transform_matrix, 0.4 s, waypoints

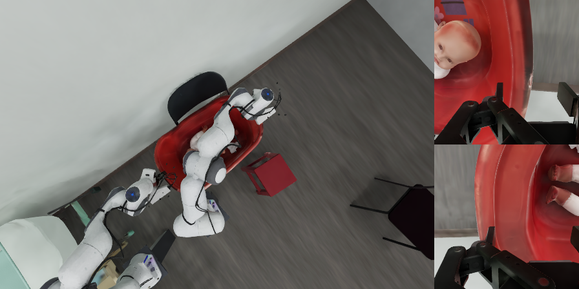R 295 -922 699, 9 5 -99, 5 100 6, 88. L 346 -214 708, 9 -20 -98, 9 98 -19, 66. Camera 159 -523 1944, 9 -8 -99, -65 -76 0
right matrix: -0.995 0.053 0.086 0.295 0.058 0.997 0.055 -0.922 -0.083 0.059 -0.995 0.699; gripper: 0.088
left matrix: -0.992 0.088 0.089 0.346 0.069 0.978 -0.199 -0.214 -0.104 -0.191 -0.976 0.708; gripper: 0.066

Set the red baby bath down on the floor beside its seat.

right matrix: -0.998 0.069 0.008 0.294 0.069 0.995 0.069 -0.969 -0.003 0.069 -0.998 0.657
left matrix: -0.997 0.075 -0.011 0.345 0.075 0.975 -0.208 -0.232 -0.005 -0.208 -0.978 0.666
